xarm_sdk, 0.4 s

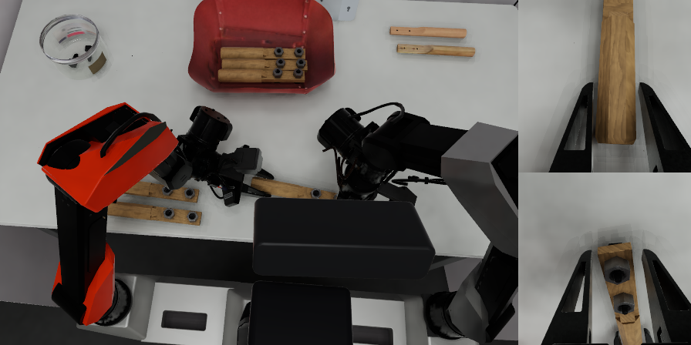R 201 -119 31, 0 0 -100, -94 33 0, 34. L 226 34 14, -10 -86 -50, -99 12 0, 32. Camera -41 48 800, 35 0 -94, 4 -100 1
right.set_servo_cartesian([200.8, -118.8, 31.2, 179.9, -0.1, -109.1])
right.set_gripper_position(283)
left.set_servo_cartesian([226.2, 34.3, 14.3, 179.5, -59.9, -96.4])
left.set_gripper_position(267)

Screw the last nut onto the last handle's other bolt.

right.set_servo_cartesian([205.5, -110.5, 31.8, 179.9, 0.0, -108.4])
right.set_gripper_position(289)
left.set_servo_cartesian([226.3, 34.4, 14.3, 179.5, -59.9, -96.3])
left.set_gripper_position(262)
